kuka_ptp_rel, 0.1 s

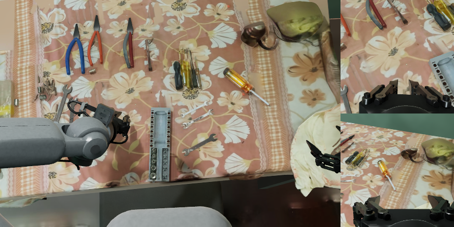R joints 41 -54 -66 125 54 -33 -51, 294 -443 182, 72 31 -61, 39 -92 -1, 89. L joints -55 -51 106 -128 -134 11 -47, 403 83 57, 45 -19 -88, -44 -90 -3, 22. Camera 112 -40 1167, 25 -1 -97, -5 -100 0

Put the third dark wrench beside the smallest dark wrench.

L: PTP_REL {A1 -2.07, A2 4.34, A3 3.22, A4 -1.41, A5 -1.90, A6 -2.53, A7 -1.98}
L: GRIP(22.9)
